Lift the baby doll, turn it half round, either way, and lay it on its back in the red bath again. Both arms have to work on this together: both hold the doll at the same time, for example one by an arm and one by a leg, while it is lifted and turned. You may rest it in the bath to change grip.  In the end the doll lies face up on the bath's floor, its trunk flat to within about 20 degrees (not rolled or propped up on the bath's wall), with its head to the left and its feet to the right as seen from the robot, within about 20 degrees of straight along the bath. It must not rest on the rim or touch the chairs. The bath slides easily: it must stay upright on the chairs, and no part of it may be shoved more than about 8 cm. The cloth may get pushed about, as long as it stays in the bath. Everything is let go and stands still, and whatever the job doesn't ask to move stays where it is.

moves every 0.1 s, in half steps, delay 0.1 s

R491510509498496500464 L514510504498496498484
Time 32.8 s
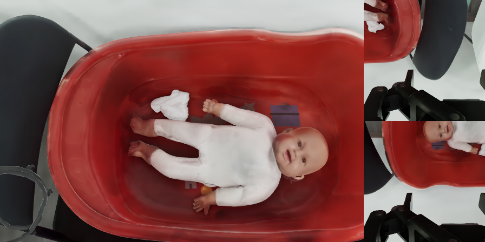C573 R582685294499590545400499499088e571636146 L419683291499588547400500498088e436639142

R482520518496492500464 L525518509498492496484
R461538538494482497465 L552538518497482494486
R445554556492474497482 L577554527495474489500
R427574576488466497500 L601574536493466487500
R417588587486460496500 L612586539492462485500
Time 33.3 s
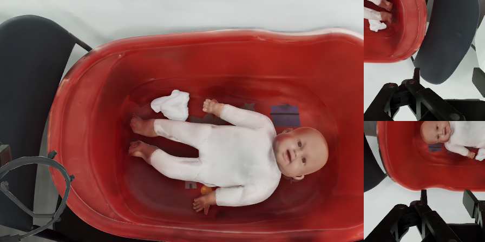C573 R578690298497591542400500491052e574632151 L426688292498589545401503489072e437637144

R413596595484458496500 L616594542490458483500
R412598599482456498500 L618598542488458483500
R416598599482458498500 L616602544488456481500
R418598601482458498500 L616604544488456481500
R420602600482458498500 L616606542488456481500
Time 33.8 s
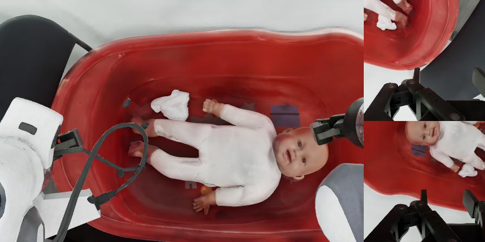C573 R562708311490594532406502465052e580617176 L448706298496592539408511463072e441626157

R422604600482458496500 L614606541488458481500
R424608598484458496500 L612608543488458481500
R425610596484458496500 L608610545488456481500
R427614594485458494500 L604616544488454479500
R429616592487458494500 L604618542488454479500
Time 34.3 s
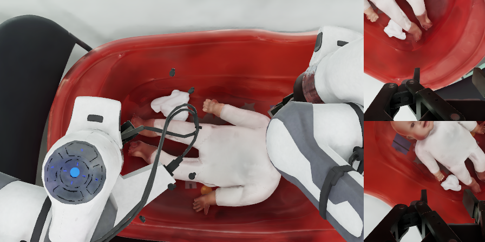C573 R548728325485597518420499440052e574611210 L468727303495594532423517439072e447615180

R433620589487458494500 L600624540489456477500
R436624587487458494500 L596626537488456479500
R438628581487458494500 L593630535489456477500
R435632575486458496500 L587618532489460477500
R451594555488472499500 L575596529491466475500e399536710
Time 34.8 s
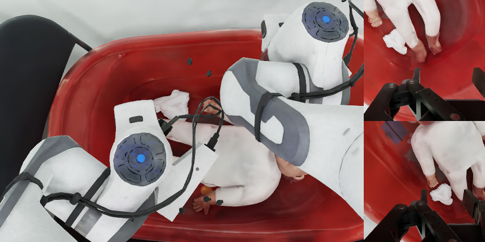C573 R537751338487599506439496421052e560619239 L483750306495596527443519420072e450613212

R456596549488472501500 L577610527489464473500e407560715
R458600548486468500500 L580632521487460472500e438584710
R459606546486466500500 L573646512485460474500
R461614544486466500500 L566650506484462478500
R467610541488472501500 L550630506490470485500
